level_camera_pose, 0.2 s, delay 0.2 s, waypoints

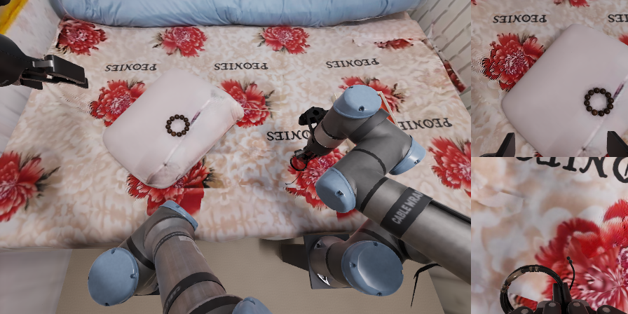R 260 618 265, 0 100 0, 97 0 25, 4. L -345 309 297, -3 88 48, 100 1 5, 88. Camera 739, 2 91 41, 100 -2 0
R565654316500600500597500525004 L414577324497588548600501505088

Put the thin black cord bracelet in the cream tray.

R608654331500600500600500509000
